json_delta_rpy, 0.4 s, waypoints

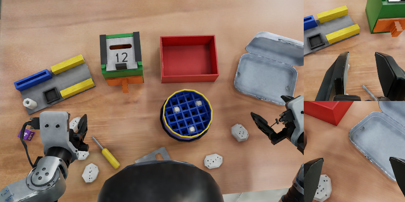R 239 -270 92, 72 34 -60, 42 -91 -2, 82. L 230 182 112, 80 -12 -59, -10 -99 6, 33. Camera 113 16 689, 25 -1 -97, -4 -100 0

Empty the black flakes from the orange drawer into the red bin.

{"left": {"position": {"x": 65.9, "y": -105.5, "z": -45.9}, "rotation": {"roll": 1.8, "pitch": 3.8, "yaw": 8.3}}}
